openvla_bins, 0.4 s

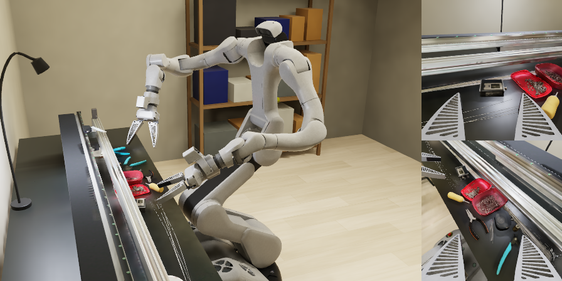R -310 17 1989, -16 97 -18, -95 -11 30, 119. L -189 196 1661, -88 48 7, -11 -34 93, 119. Base. Camera 818, 0 -94 -34

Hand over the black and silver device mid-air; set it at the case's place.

128 128 128 128 128 128 253 128 128 128 128 128 128 253 142 122 129
